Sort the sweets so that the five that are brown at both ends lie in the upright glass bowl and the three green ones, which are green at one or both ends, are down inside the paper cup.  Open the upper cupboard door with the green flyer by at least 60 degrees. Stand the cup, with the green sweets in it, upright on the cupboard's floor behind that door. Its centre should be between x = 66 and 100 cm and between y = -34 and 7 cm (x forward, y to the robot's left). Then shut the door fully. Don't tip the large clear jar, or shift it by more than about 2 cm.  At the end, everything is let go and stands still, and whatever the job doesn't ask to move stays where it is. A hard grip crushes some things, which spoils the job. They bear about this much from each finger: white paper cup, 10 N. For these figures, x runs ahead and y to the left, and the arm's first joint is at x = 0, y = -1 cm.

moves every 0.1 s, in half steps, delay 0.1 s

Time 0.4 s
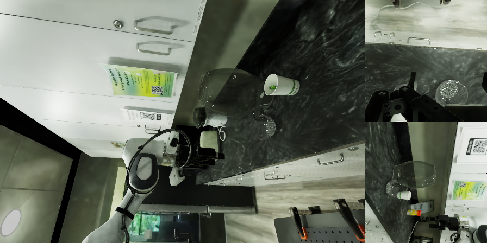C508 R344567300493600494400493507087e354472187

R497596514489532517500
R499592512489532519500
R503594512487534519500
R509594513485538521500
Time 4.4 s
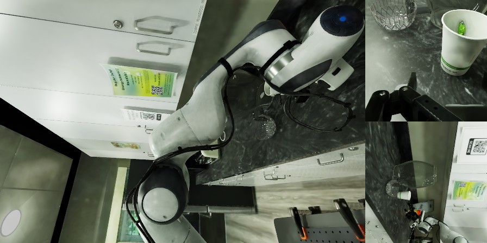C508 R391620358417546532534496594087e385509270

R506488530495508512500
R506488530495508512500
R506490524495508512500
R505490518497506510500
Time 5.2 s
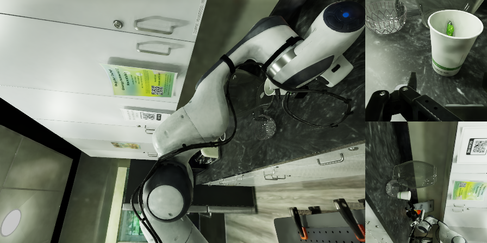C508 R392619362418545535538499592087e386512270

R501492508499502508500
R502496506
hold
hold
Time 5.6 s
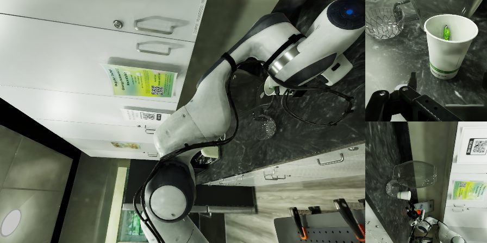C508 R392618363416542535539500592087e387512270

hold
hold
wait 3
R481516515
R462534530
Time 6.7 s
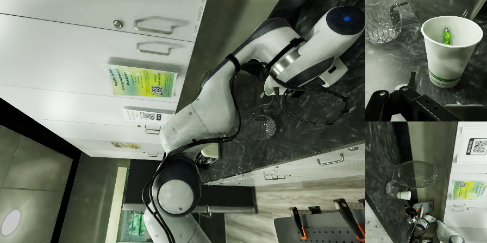C508 R384623367415540535538501592087e386516273

R450548531498502494500
R469538522498502494500
R475526518500500494500
R481518517500502494500
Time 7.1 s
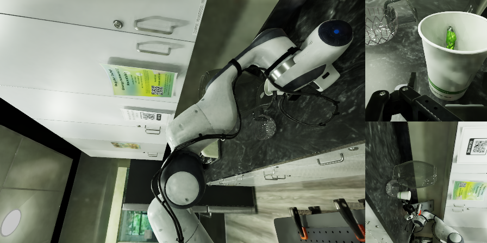C508 R377628371415540534538502592087e384518275

R481514517500502494500
R481514515501502492500
R481514513501502492500
R481514511498502494500
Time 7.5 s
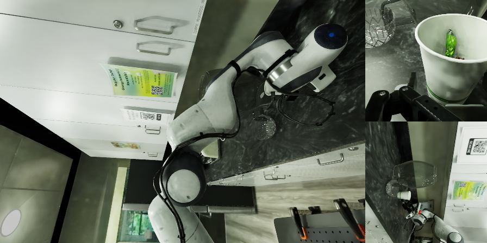C508 R374628373415540535538501592087e383519276

R481514509498502494500
R483514509498502494500
R488514507498502494500
R492514503498502494500
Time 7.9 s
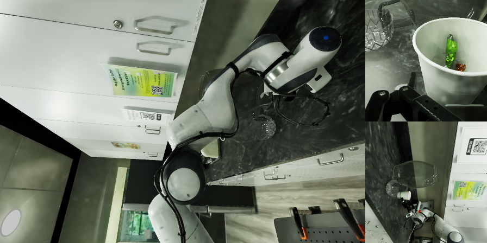C508 R371628374415540535538501592087e382519277

R496514502498502494500
R498514500498502494500
R500514500498502494500
R500514500498502494500
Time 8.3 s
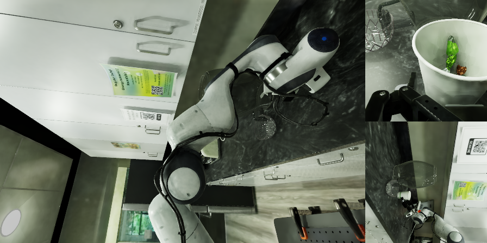C508 R371628374415540535538501592087e381519277

R498510500
R498508498
R498504496
R500500496
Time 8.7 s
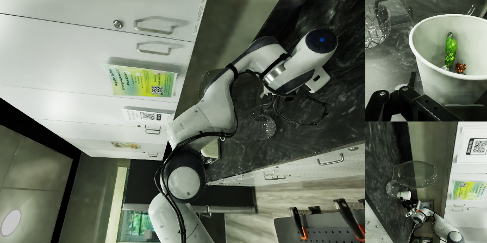C508 R370630375416542535539500592087e381519277

R500500494
R502498496
R502496496
R502496498
R500496498
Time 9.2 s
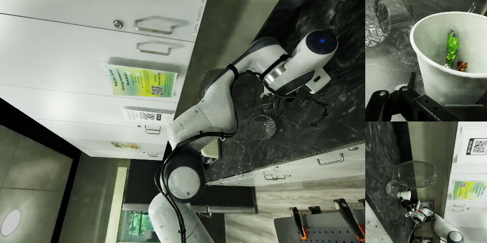C508 R370630374417543535539501592087e381519277

R500496498
R498496498
R498496498
R498496498
R498496498
R500496498
hold
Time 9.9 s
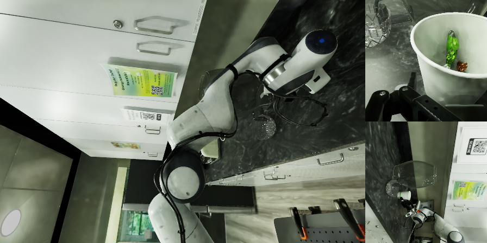C508 R370630374417543535539501592087e380519277

hold
hold
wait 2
R500500500502500500486
R500500500502500500486
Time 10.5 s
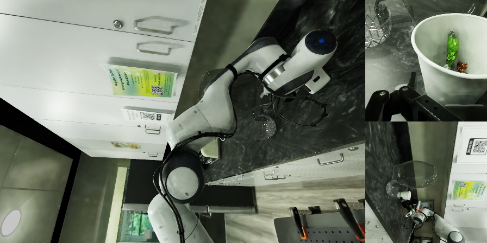C508 R371630374417543535539501592086e380518277

R500500500502500500488
hold
hold
hold
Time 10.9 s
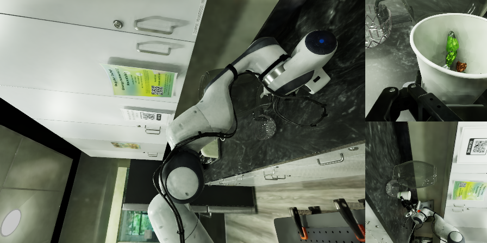C508 R371630374417543535539500592073e380518277

hold
hold
hold
hold
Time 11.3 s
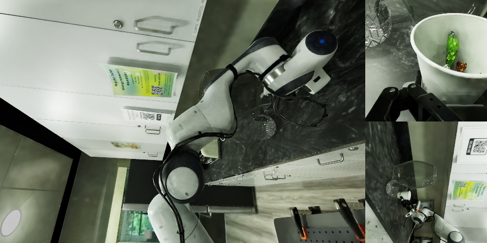C508 R370629374417542536539500592073e380517277

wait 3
R500484500
R500468500
R505446490
R507428482
R519444453
R531464428496502502500
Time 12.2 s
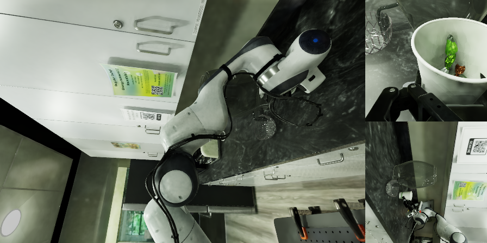C508 R372622374417542537540498592073e380513274

R531484418
R534498408496502502500
R534504404
R536506402498500502500
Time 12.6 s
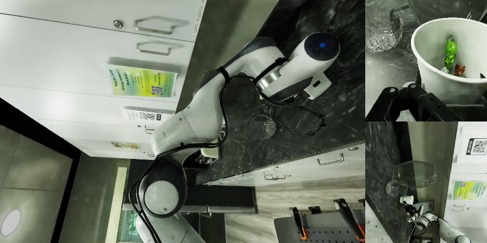C508 R378622363418543539543499590073e381507270

R525500423
R521498421500498500500
R517498417498500500500
R518498407
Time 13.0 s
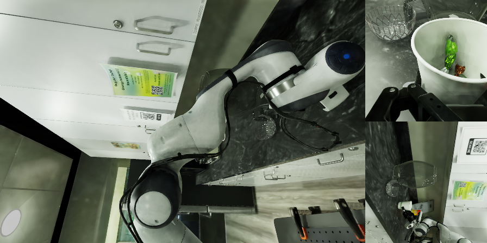C508 R383623351419542541545500589073e383504267

R515496423
R499492420500500500500
R483490417500502500500
R472488408500504500500
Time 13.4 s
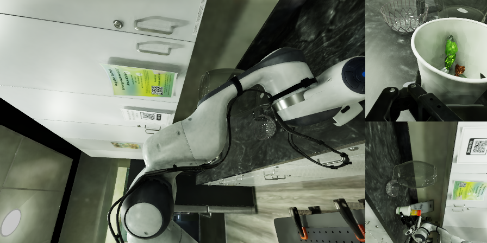C508 R384624340420542542547500588073e384500263

R477488428
R466484438500506498500
R453482447500508498500
R439482446500508498500
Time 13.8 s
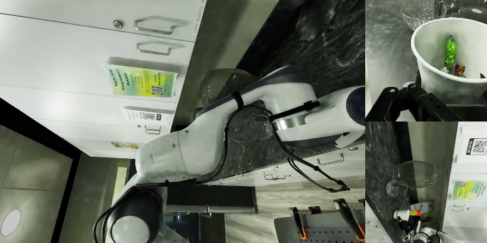C508 R378624328420541544549501587073e382494258

R449484459500506496500
R440484464500506496500
R438482470500506496500
R436482474500506496500
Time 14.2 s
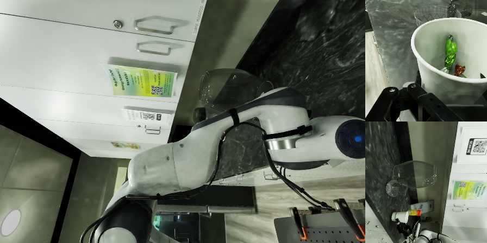C508 R369622321422540547552501586073e379489254

R441482476498506494500
R461484485498504494500
R471486490500504494500
R476486494
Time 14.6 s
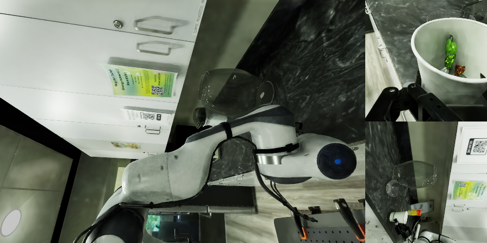C508 R360621316423541549554501584073e375485250

R480490497
R482492499
R484492503500502496500
R486492505
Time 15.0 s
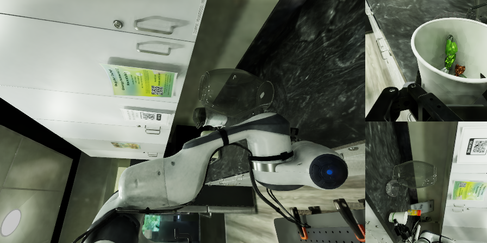C508 R357620314423541550555501584073e373483248

R488492505
R488492505
R494494508500502496500
R497494510
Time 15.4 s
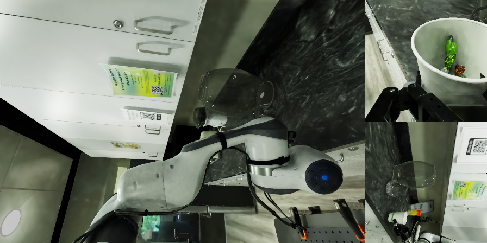C508 R354619313424541550555501583073e372482247

R501496512
R505496514
R505496514
R505496514
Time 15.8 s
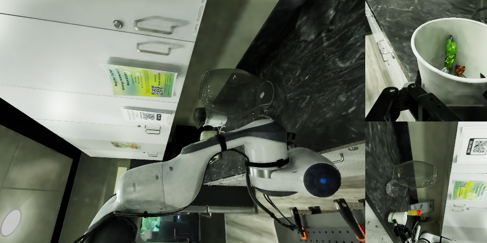C508 R354619312424541551556501583073e372481246

R505496514
R503496512
R503498510
R504500506
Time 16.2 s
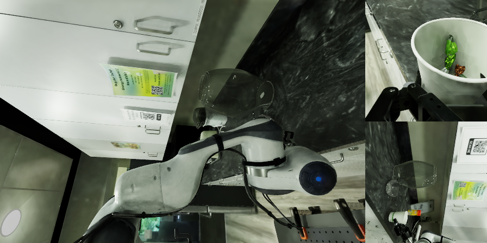C508 R354618314425542551556499583073e371481245

R504502504
R504504504
R502504502
R502504502
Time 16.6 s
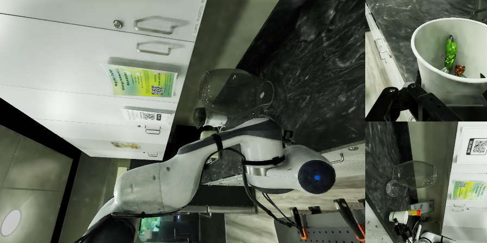C508 R354618314425542551556499583073e371481245

R500504500
R500504500
R500504498
R500504498
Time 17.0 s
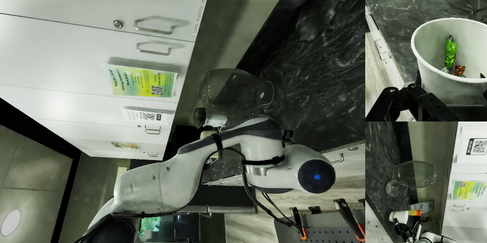C508 R354618314425542551556500583073e371481245

R500504498
hold
hold
hold
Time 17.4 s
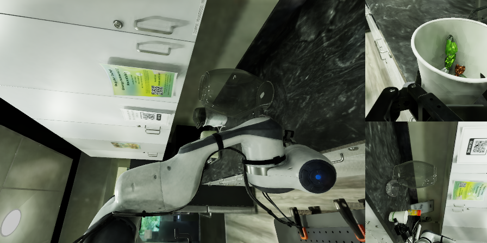C508 R354619314425542551556500583073e371481246

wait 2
R498498498494500504500
R496498498490500505500
R492498495479498511500
R488498495473498514500
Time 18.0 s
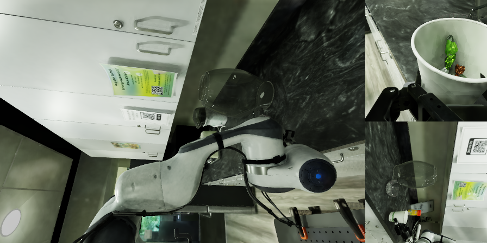C508 R354619314424543550557505582073e371481246

R484498493465498518500
R480500493461498522500
R478500493456496525500
R476500492454496527500
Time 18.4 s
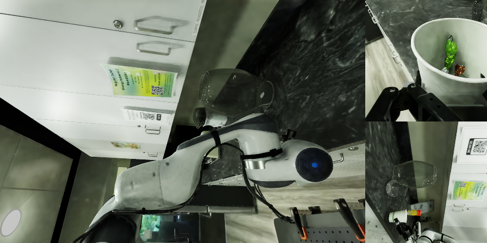C508 R352619313420544542555526579073e372482247

R476500492452496527500
R476500492452498527500
R476500492452498527500
R476500494452498527500
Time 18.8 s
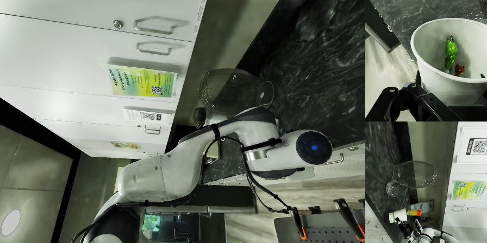C508 R349619312415542531551551570073e372484250

R478502499450496529500
R480502503450496529500
R481506509450496529500
R483508513452496527500
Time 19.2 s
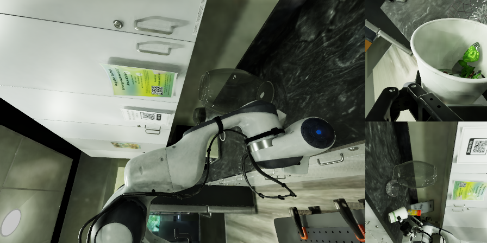C508 R347618313409536522542573554073e374488255

R483508517452496527500
R485508521452496527500
R487506521452496529500
R491504521452496529500
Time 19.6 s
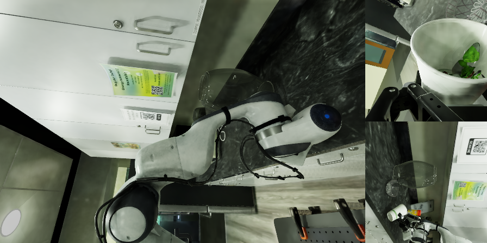C508 R345619316405528515532589534073e376494261

R497500520450496529500
R501496520452494529500
R511492515454494527500
R521490509456496527500
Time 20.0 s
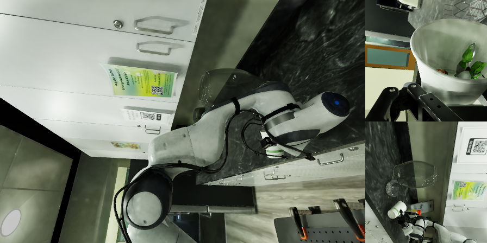C508 R343619319402518508519598511073e379501267

R540488495462496524500
R557488482469498520500
R568486472473498516500
R572482469477498515500
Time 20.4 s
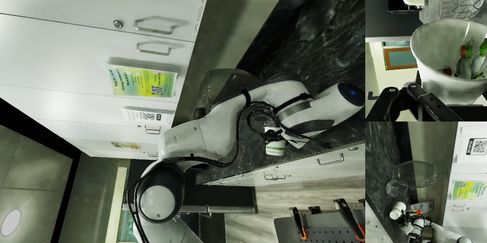C508 R349618318401510506510599493073e383507269

R570476468479498515500
R566474470479498515500
R562470472479496515500
R558468472479496515500
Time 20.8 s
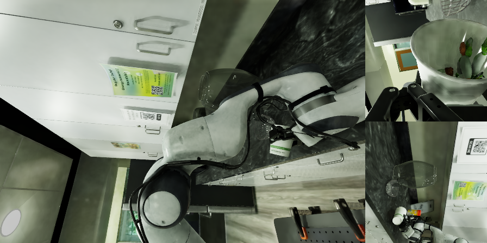C508 R359615314400504505503598482073e388509268

R541476479485496511500
R539478480487496509500
R535478482487496509500
R535476482487496509500
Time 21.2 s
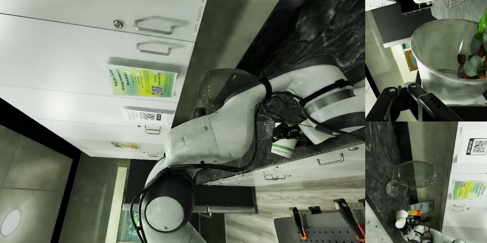C508 R365612311400500505499597474073e391511267

R529482486492498507500
R527484486494498508500
R523484485494498506500
R523484485494498506500
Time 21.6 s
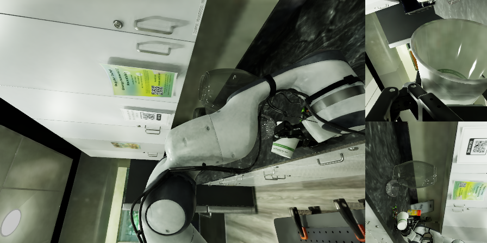C508 R368610310400498505496595470073e393511266

R523484487494496506500
R525484488494496506500
R525486488494498506500
R521488487496498506500
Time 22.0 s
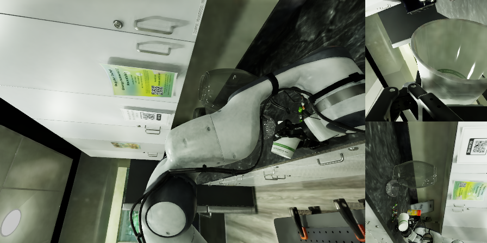C508 R371609309400497505495594466073e394512266

R515492489
R511492491
R508494493
R506494492
